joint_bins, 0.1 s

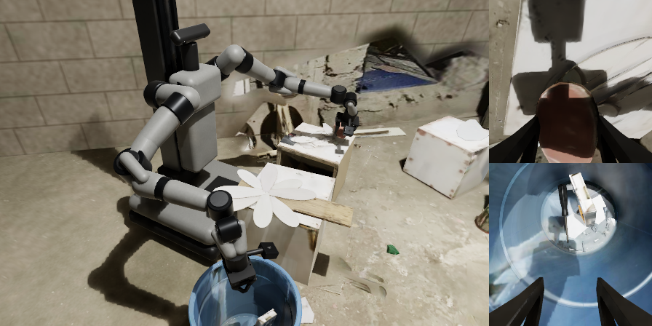R joints -7 65 -3 -108 -13 48 -77, 481 -432 337, 9 8 -99, 75 -66 1, 44. L joints -35 47 -18 -72 -47 12 -99, 521 483 380, -23 19 -95, -94 -32 16, 49. Torso joints 117. Base. Camera 722 -851 1064, -40 72 -56, 88 48 0

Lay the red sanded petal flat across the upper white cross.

128 128 128 128 128 128 128 128 128 137 123 112 137 132 128 15 128 128 128 128
